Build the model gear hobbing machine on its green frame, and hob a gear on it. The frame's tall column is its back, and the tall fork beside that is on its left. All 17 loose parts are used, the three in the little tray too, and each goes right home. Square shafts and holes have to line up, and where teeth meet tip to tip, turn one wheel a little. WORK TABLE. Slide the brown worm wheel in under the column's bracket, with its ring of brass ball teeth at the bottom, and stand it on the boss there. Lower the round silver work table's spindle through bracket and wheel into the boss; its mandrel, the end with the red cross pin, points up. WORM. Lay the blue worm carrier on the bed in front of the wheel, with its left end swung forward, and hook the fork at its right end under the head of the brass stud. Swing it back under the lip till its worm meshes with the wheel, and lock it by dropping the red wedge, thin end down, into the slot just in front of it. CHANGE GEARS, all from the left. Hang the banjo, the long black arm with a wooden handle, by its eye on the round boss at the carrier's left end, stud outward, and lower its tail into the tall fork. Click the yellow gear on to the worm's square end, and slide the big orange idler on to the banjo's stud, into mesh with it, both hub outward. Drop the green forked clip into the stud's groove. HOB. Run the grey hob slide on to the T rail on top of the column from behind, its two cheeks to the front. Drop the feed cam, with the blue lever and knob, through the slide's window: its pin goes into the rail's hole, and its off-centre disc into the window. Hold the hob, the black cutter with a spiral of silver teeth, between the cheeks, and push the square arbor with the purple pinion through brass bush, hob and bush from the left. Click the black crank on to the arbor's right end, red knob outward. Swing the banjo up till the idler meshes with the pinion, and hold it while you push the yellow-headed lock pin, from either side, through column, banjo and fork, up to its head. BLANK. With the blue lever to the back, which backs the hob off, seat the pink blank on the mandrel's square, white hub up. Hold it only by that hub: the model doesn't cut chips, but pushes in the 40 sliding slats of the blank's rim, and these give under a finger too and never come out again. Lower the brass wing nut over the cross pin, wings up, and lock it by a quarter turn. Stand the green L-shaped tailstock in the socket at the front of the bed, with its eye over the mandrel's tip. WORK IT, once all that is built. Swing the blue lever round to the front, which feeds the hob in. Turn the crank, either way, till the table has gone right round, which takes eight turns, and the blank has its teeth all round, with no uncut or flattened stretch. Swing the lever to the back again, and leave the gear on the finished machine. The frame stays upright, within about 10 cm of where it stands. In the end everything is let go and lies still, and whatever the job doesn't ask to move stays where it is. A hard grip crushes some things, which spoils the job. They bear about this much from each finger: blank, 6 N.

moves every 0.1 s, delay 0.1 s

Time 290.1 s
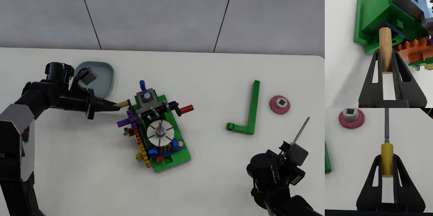C569 R588707297554541573582494443015 L466710329592539502528438427015

R481474517509484492490
R480476518508484492490
R479479519506483493490
R479482521505483493490
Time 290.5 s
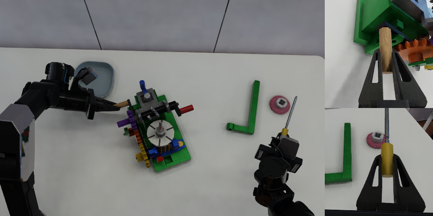C569 R580697305539527588592488463015 L466710329592539502528438427015

R481485521505484492490
R481488522505485491490
R482491523504485491490
R481494523503485492490
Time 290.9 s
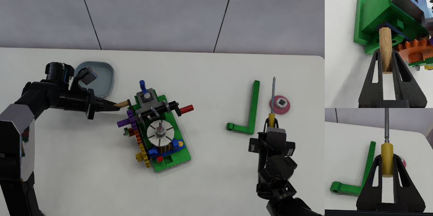C569 R570691313518517597597478486015 L466710329592539502528438427015

R483495523504486492490
R482496524504485491490
R483499524504485491490
R485502523504485491490
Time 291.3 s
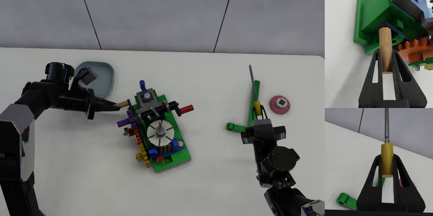C569 R561688321496511599594466508015 L466710329592539502528438427015

R486504522504485492490
R487507522503485492490
R488508521503485491490
R490509520504486491490
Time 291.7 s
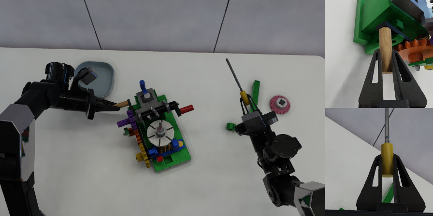C569 R553688328472506596585454528015 L466710329592539502528438427015

R491510518505486491490
R492512517505486491490
R493513516505486491490
R494514515505486491490
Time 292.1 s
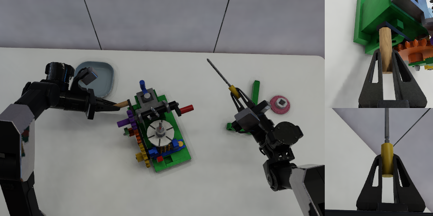C569 R547690333451504587570441541015 L466710329592539502528438427015

R495514514506487491490
R496514514506487491490
R495515513506486491490
R496516513507487491490
